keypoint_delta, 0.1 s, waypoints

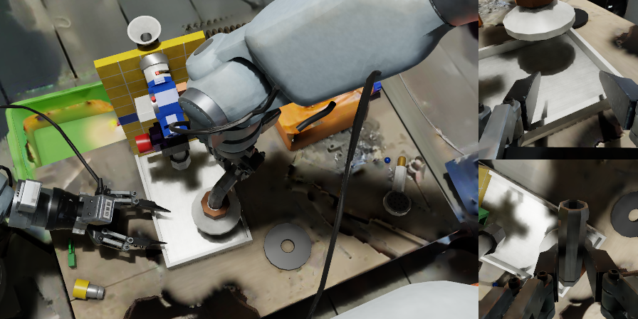R -9 828 318, 0 100 1, 78 0 -63, 22. L -131 929 259, 92 40 -5, -8 6 -99, 54. Camera 984, 0 92 38, 100 0 0

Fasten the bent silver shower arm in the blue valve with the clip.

R502488496517500486485500517 L496492486491513516493513468
